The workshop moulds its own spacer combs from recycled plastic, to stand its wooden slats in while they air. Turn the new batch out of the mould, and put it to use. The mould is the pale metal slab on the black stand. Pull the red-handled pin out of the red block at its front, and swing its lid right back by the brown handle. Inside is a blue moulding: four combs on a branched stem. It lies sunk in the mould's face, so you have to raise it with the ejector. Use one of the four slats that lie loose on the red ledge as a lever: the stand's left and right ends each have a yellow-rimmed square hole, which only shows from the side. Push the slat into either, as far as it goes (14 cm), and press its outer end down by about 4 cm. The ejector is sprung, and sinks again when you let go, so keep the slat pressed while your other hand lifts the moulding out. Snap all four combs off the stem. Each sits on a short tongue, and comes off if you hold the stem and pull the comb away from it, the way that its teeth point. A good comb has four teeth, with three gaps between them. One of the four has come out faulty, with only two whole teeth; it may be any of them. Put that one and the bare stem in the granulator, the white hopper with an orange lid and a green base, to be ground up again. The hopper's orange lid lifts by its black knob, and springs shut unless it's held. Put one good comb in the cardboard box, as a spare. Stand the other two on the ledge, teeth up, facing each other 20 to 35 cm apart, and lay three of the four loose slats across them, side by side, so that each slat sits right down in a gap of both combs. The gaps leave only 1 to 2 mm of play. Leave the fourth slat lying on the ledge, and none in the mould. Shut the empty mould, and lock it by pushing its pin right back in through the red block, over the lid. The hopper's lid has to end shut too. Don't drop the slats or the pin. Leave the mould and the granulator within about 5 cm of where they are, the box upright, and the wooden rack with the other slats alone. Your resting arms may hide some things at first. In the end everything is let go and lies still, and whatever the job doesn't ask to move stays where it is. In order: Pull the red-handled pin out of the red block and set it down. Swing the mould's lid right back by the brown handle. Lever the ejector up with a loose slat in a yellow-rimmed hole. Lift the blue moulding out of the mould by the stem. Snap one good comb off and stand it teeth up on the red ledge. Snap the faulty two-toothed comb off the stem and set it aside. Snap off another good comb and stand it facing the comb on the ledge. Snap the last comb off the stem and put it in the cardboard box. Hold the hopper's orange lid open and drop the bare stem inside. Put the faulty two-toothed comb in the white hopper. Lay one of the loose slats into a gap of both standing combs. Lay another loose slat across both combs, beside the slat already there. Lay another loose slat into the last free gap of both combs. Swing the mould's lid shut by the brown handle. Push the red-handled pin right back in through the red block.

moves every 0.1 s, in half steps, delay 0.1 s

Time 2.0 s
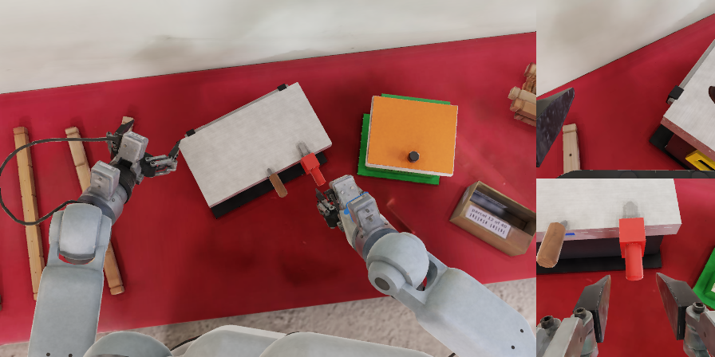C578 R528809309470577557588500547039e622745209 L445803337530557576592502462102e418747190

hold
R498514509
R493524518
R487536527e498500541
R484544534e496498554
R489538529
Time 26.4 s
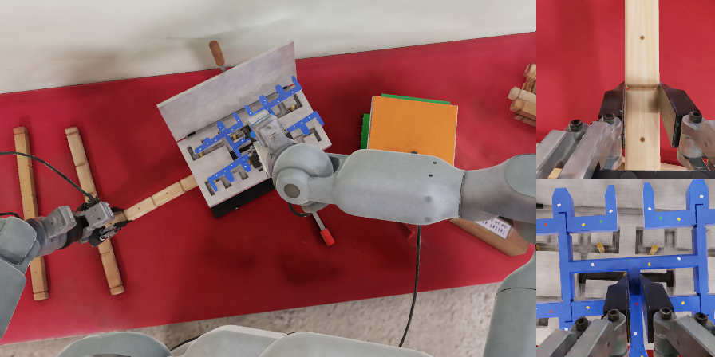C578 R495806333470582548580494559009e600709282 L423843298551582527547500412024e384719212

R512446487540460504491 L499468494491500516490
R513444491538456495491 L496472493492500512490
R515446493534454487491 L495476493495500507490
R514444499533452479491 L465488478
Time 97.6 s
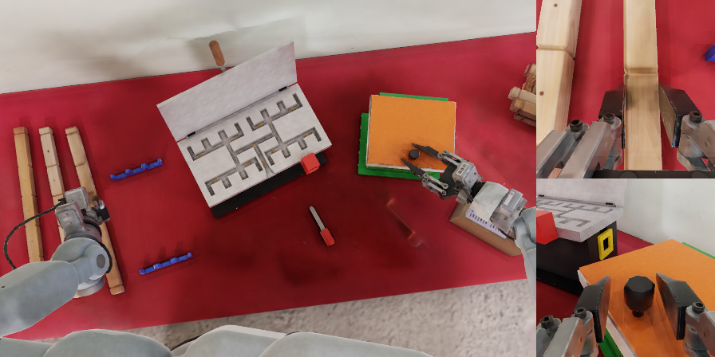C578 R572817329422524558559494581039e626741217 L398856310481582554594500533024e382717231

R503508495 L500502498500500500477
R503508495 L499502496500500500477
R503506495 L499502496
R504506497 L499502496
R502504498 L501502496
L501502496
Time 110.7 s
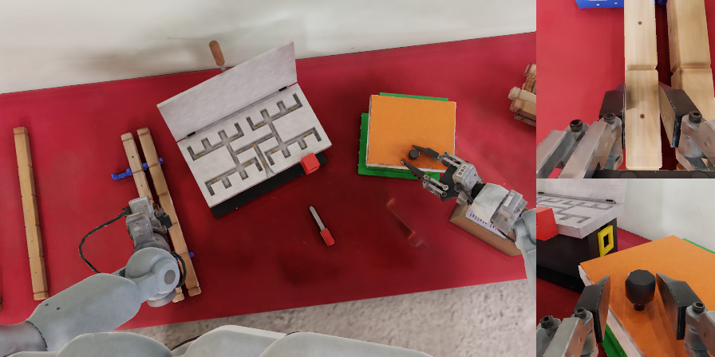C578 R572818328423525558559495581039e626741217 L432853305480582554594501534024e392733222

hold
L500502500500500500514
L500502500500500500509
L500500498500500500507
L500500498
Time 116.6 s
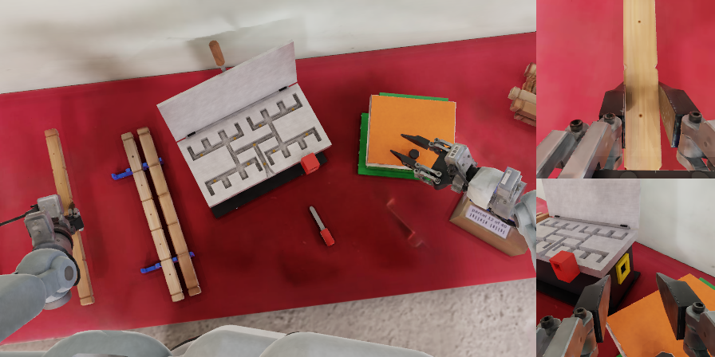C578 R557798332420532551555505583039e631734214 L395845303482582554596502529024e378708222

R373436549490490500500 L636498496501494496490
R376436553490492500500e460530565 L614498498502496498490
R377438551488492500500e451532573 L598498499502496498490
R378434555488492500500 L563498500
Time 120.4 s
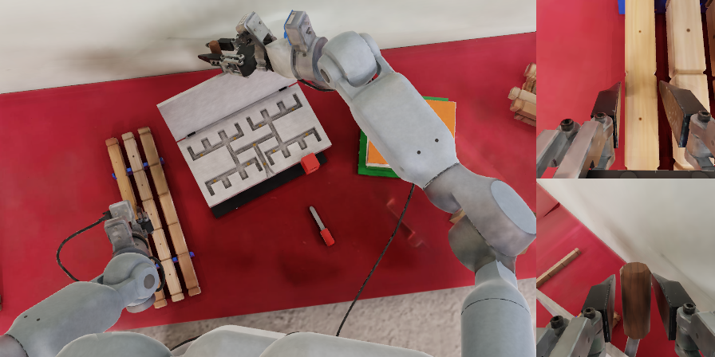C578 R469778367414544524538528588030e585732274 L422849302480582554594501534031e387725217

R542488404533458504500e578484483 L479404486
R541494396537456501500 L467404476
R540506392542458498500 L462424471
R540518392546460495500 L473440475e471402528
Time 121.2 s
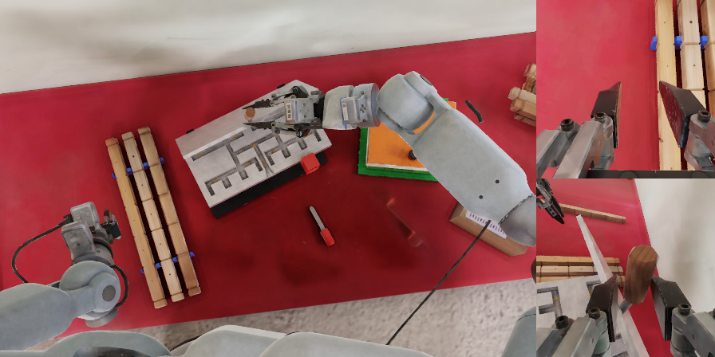C578 R489781334409542506488461591026e613728261 L412823297480582554594500534031e374694225

R530576406561478488500 L503500495
R530582413563482488500e541526419 L503500495
R525588420565486489500e530536413
R519590431567490491500
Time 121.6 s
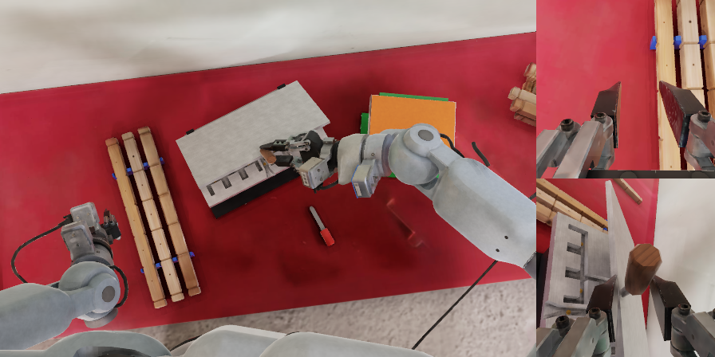C578 R497796320413546516471424558026e622730248 L412823296480582554594500534031e374693226

R511586443560494492500
R507582454552496494500
R506562468534498497500
R506544478518500498500
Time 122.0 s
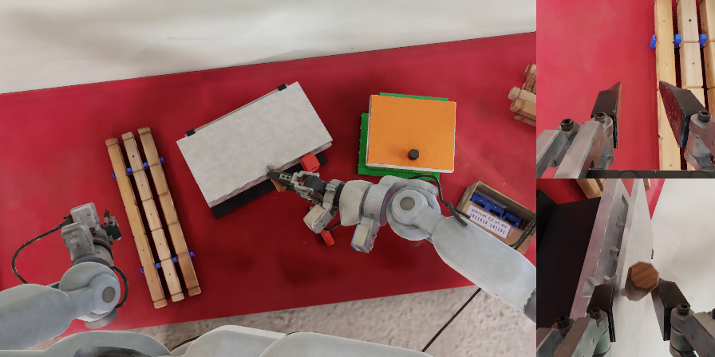C578 R501813311414539533464408517026e624736236 L412823296480582554594500534031e374693226

R501520494510500498500
R497508496
hold
hold
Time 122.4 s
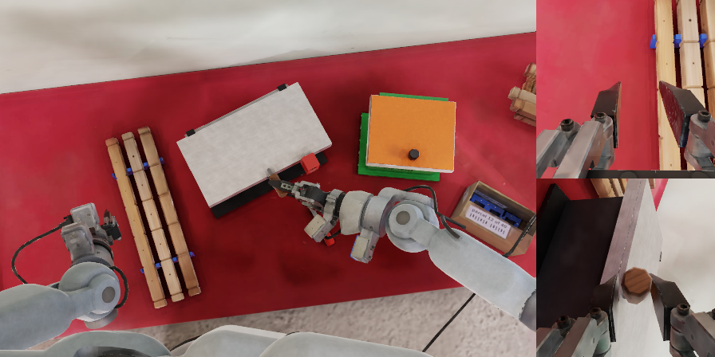C578 R501815310414539534464408513025e624738234 L412823296480582554594500534031e374693226

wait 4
R500500500500500500516
R500500500500500500516
R500500500500500500512
hold
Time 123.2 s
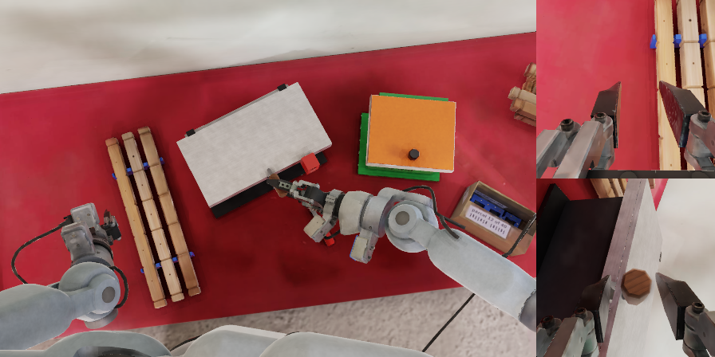C578 R501815310414539534464408513039e624738234 L412823296480582554594500534031e374693226

hold
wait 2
R515492495
R530486488
R551478480498502502500
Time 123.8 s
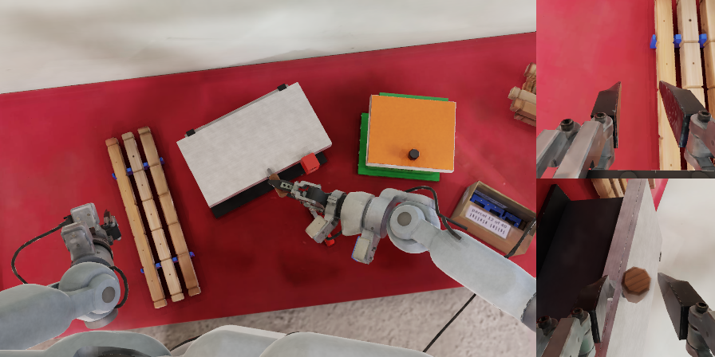C578 R504814309415539534463408513041e626736232 L412823296480582554594500534031e374693226

R562472473495504503500
R561490470482520510500
R549504470473534516500
R535530460458548523500
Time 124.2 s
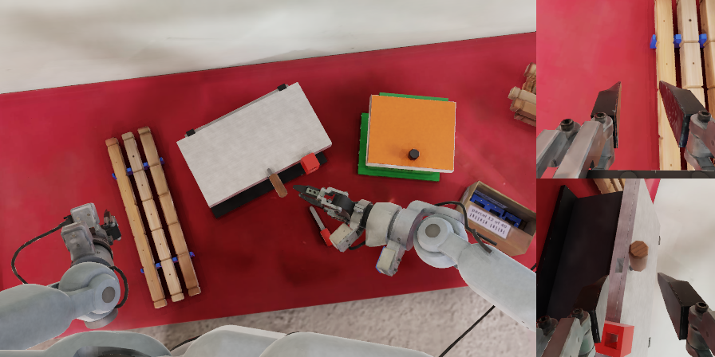C578 R515812305417538540470408525041e632732225 L412823296480582554594500534031e374693226

R531544463450558526500
R526552458446560527500
R527550460446560527500
R528548464448560527500e480524429
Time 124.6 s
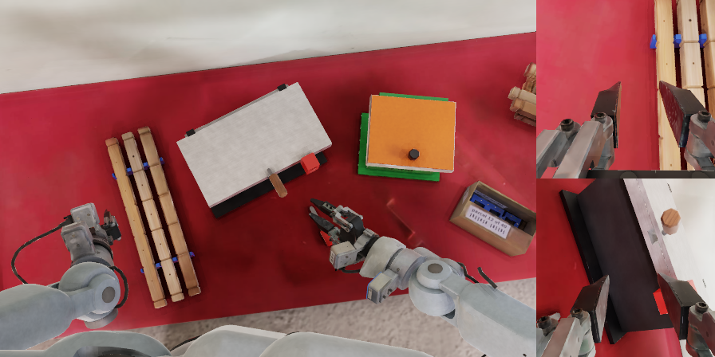C578 R522821299431542559506422563041e632734211 L412823296480582554594500534031e374693226

R526548464449562528500e476526429
R526548464449562528496
R526546466448560527500
R524544469448560527500
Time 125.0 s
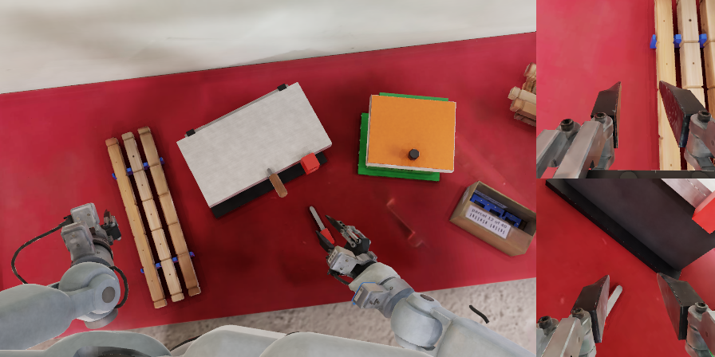C578 R529833292451556567551456574040e627739199 L412823296480582554594500534031e374693226

R525544471450562526500
R522538475458552523500
R520530480465544519500
R516518491478530512500e473512469
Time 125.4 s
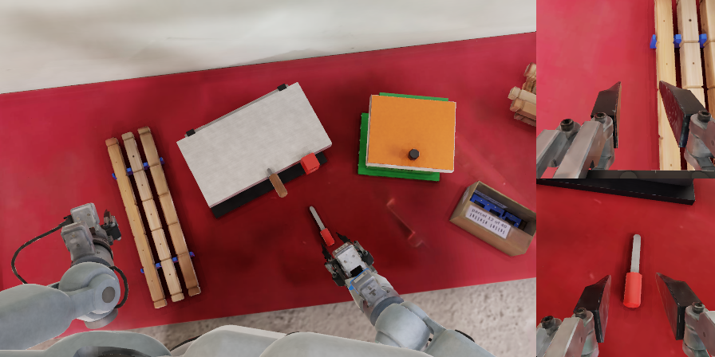C578 R534842285466571561583492556038e622743190 L412823296480582554594500534031e374693226

R509510496487518509500e481510475
R506504499493510504500
hold
hold
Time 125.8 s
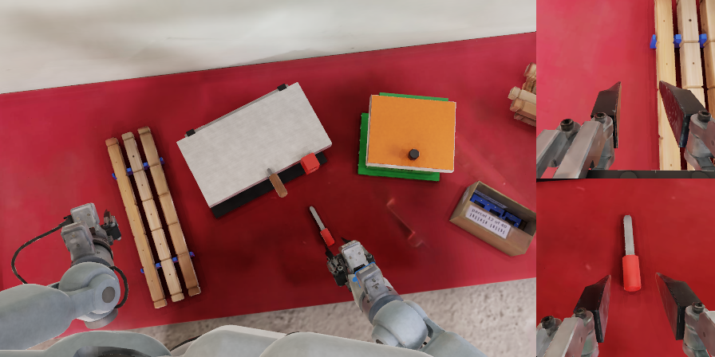C578 R536844284470575558589500546038e618744186 L412823296480582554594500534031e374693226

hold
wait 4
R497516505
R494530511
R491544518500496500500
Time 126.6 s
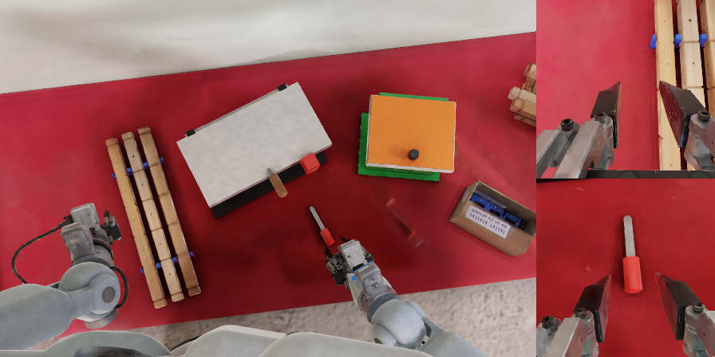C578 R535846285470575558589501545038e617745187 L412823296480582554594500534031e374693226

R490552522
R494546520
R494536513502496500500
R499518506502496500462
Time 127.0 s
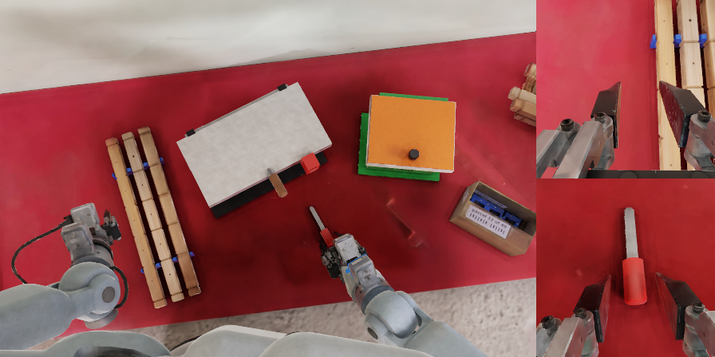C578 R533855288468575558588501547038e613750191 L412823296480582554594500534031e374693226

R502508502500500498462
R500500500500500500474
R500500500500498500483
R500500500500498500483
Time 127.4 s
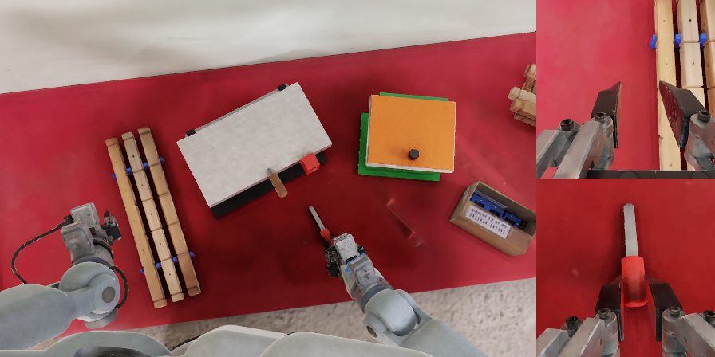C578 R533856289468575558588501547018e612750192 L412823296480582554594500534031e374693226

R500500500500500500483
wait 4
R500486500
R500470500
R504432507
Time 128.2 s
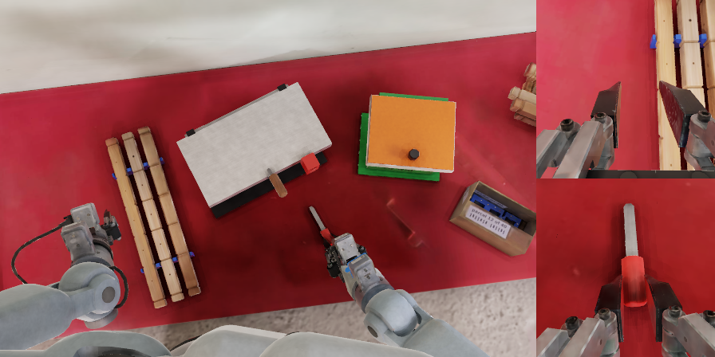C578 R533855289468575558588501547018e613749191 L412823296480582554594500534031e374693226

R507402515504500501490
R507378527507500505490
R507374525505500505490
R507384527507502503490
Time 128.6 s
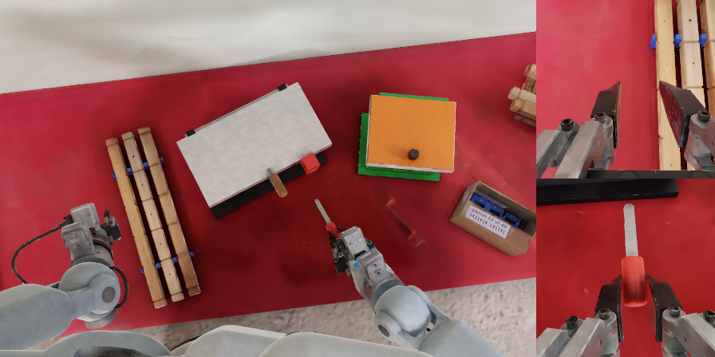C578 R536833291468574559588501547018e620743189 L412823296480582554594500534031e374693226

R503400524507500503490
R493436526
R489462535
R487480535
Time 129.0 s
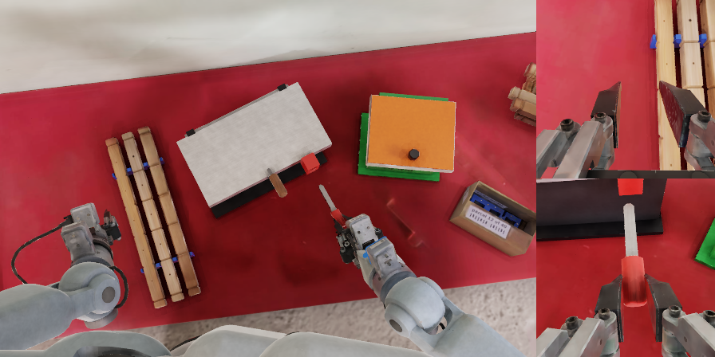C578 R535820295467573560588501547018e624740189 L412823296480582554594500534031e374693226

R490490533
R496498519e502504522
R500498508e507496515
hold
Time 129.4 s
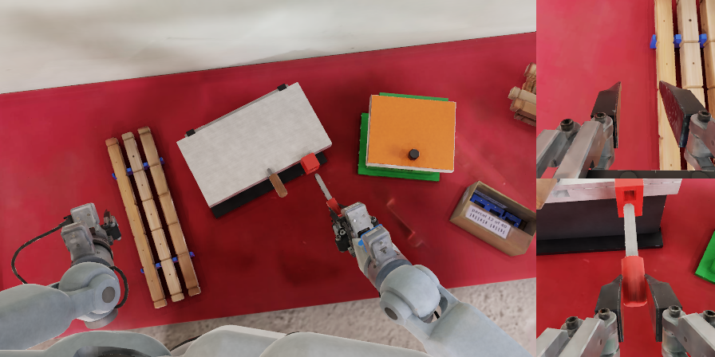C578 R533818300467572561588501547018e622743193 L412823296480582554594500534031e374693226

hold
hold
R498498509
R495498515502502502490
R491500518
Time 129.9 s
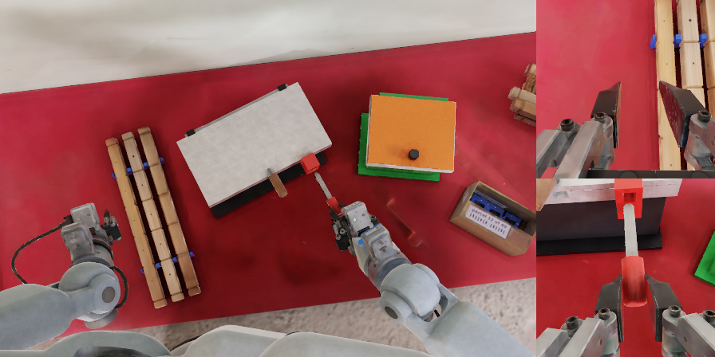C578 R533818301467572561588501547018e623743194 L412823296480582554594500534031e374693226

R492502520e501504528
R492500520e507500533
R493500518
R496500509
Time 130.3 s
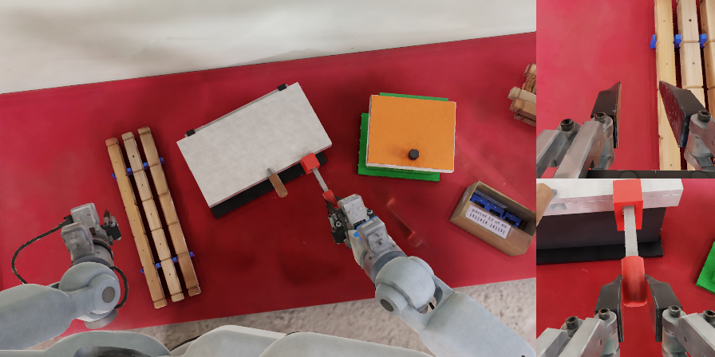C578 R531818304467572561589501546018e622744198 L412823296480582554594500534031e374693226

R499500504
hold
hold
R494500511
R488500521
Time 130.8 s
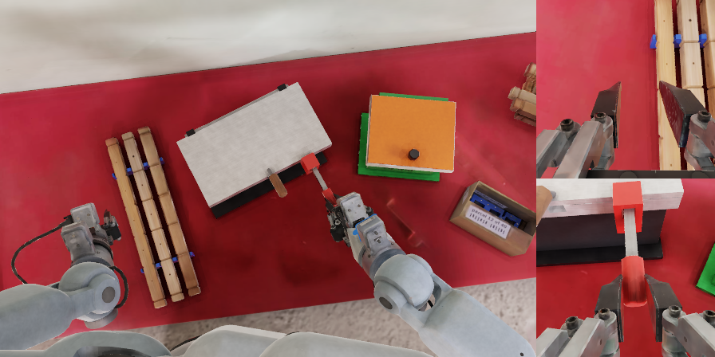C578 R531818305467572561589501546018e622744200 L412823296480582554594500534031e374693226

R483500530
R482500532e494508544
R482500534e498504549
R483498536
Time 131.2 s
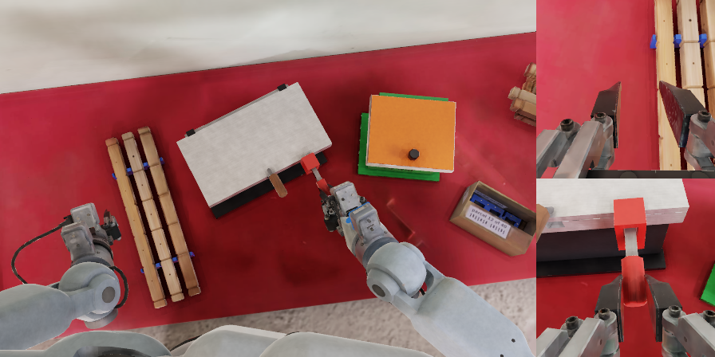C578 R528818311467572561589501546018e619747205 L412823296480582554594500534031e374693226

R485500529
R487500525
R493500514e503498526
R497500505e508492519
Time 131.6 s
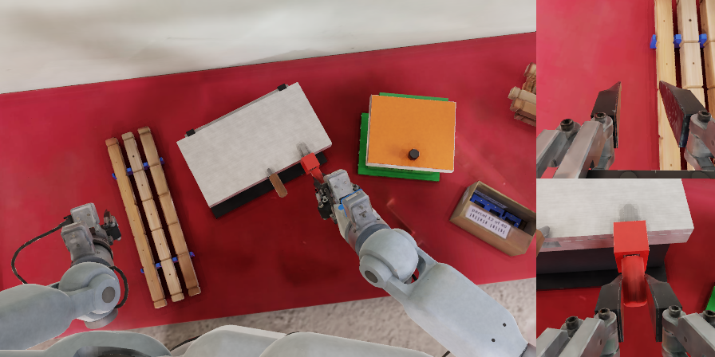C578 R525818316467572562589501546018e618748210 L412823296480582554594500534031e374693226

hold
hold
hold
R500498502500500500523
R500498502500500500523
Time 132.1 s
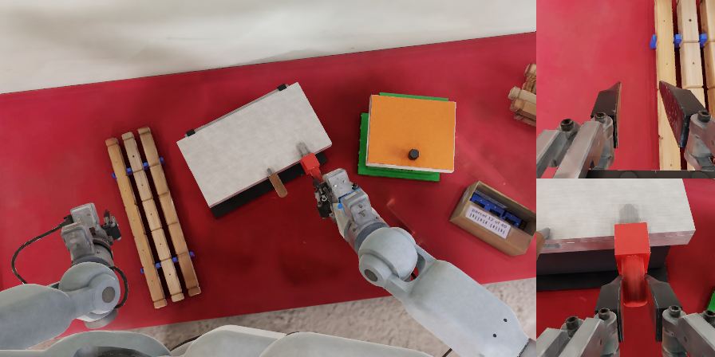C578 R525818316467572561589501546019e618747212 L412823296480582554594500534031e374693226

R500500500500500500519
R500500498500500500505
hold
hold
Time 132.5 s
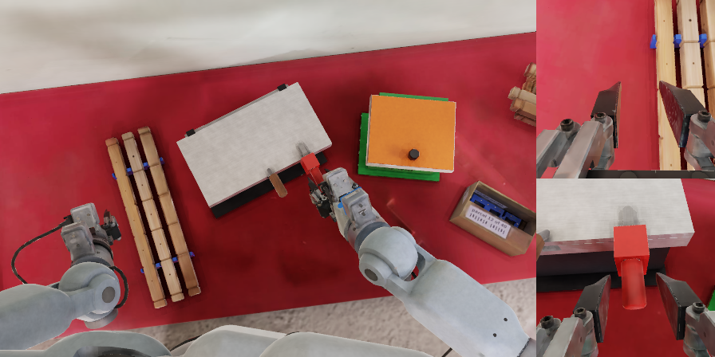C578 R525818317467571562589501546039e619747212 L412823296480582554594500534031e374693226

hold
R504490491
R507480484
R515456471
R521436459e549456490
R519432460e552450496
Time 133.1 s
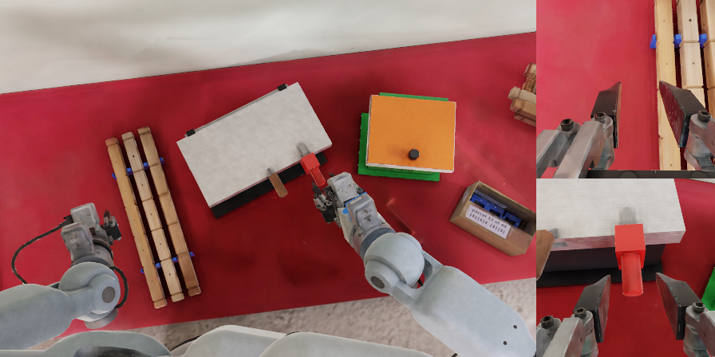C578 R528812312468572561589501546039e622744210 L412823296480582554594500534031e374693226

R514436467
R506456476
R505474485
R502490491e516482511
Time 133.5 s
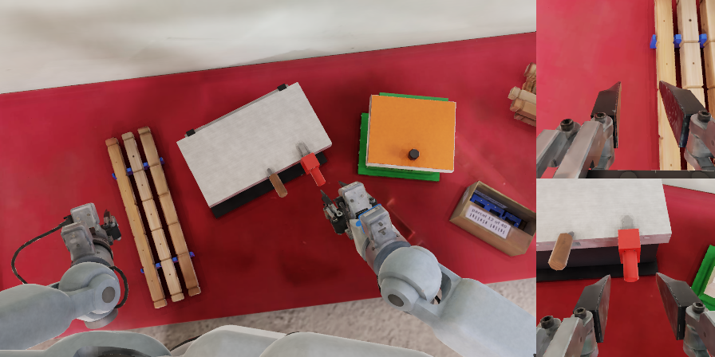C578 R530802307467571562589501546039e630737209 L412823296480582554594500534031e374693226

R503496495e513486516
R500498500
hold
hold
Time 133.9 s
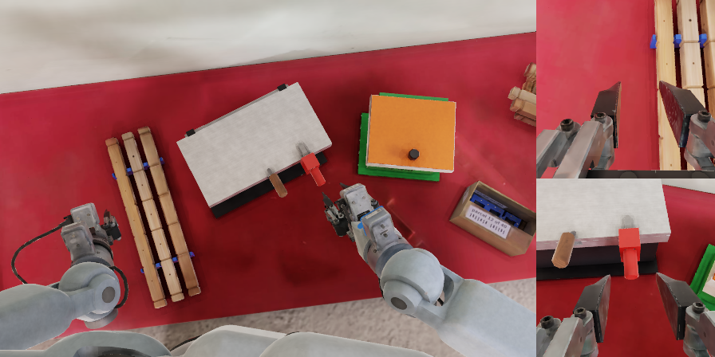C578 R531801306467572562589501546039e631735210 L412823296480582554594500534031e374693226

hold
hold
hold
hold
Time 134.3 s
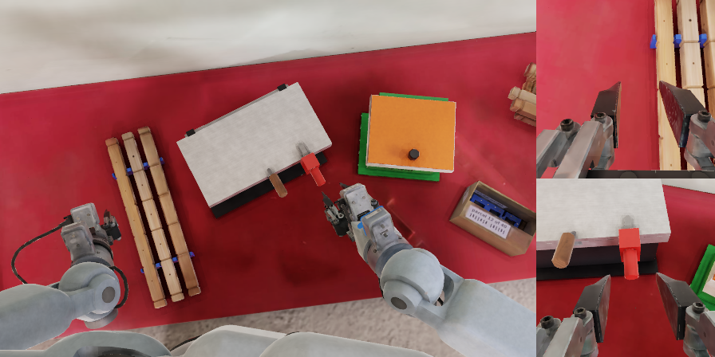C578 R531801306467572562589501546039e632735210 L412823296480582554594500534031e374693226

hold
hold
hold
hold
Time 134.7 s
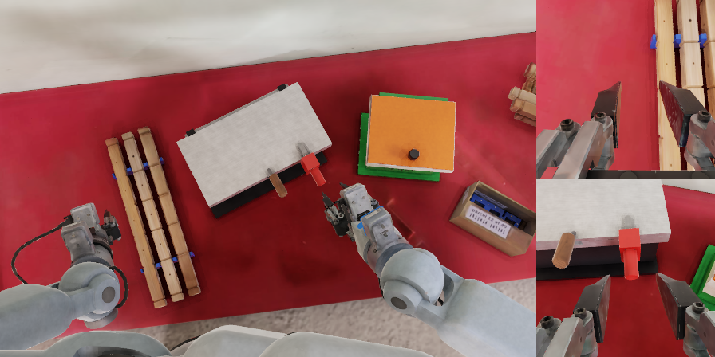C578 R531801306467572562589501546039e632735210 L412823296480582554594500534031e374693226

hold
hold
hold
